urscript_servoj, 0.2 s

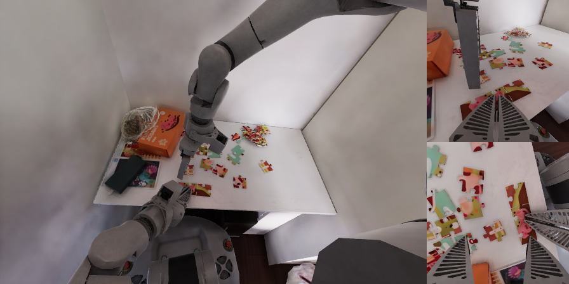R joints 67 -16 -142 -109 -55 36 8, 393 -45 55, 0 12 -99, -85 52 6, 119. L joints 102 -1 22 -141 39 35 -35, 304 -35 18, 59 -50 -64, -65 -76 -1, 5. Base. Head -14 52. Camera 54 9 625, 59 -23 -77, -19 -97 15
servoj([1.1610, -0.2833, -2.4699, -1.8971, -0.9584, 0.6281, 0.1475]) # right
rq_move(3) # right
servoj([1.7868, -0.0190, 0.3792, -2.4622, 0.6885, 0.6098, -0.6098]) # left
rq_move(245) # left
set_base([0.000, 0.000, 0.0000])
set_head([-0.2421, 0.9027])

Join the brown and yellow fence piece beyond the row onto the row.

servoj([1.1131, -0.2559, -2.4253, -1.8661, -1.1365, 0.6960, 0.0704]) # right
rq_move(242) # left
set_base([0.000, 0.000, -0.0005])
